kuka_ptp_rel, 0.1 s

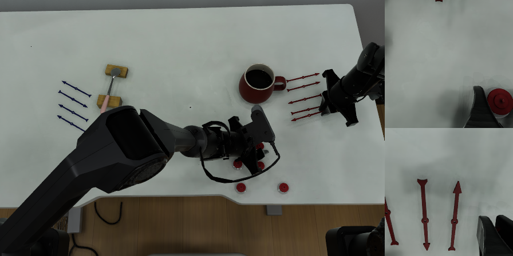R joints -12 136 -67 11 31 55, 346 -336 40, -4 13 -99, -97 -26 1, 8. L joints -56 152 -83 30 -14 -18, 261 -163 26, 22 -64 -74, -95 -33 0, 37. Camera -1 5 855, 35 0 -94, -2 -100 -1

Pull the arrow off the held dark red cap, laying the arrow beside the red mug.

R: PTP_REL {A1 0.00, A2 0.92, A3 -0.23, A4 0.29, A5 -0.58, A6 -0.34}
R: GRIP(0.0)
L: PTP_REL {A1 0.18, A2 -2.64, A3 2.93, A4 -2.09, A5 1.20, A6 1.61}
L: GRIP(39.1)
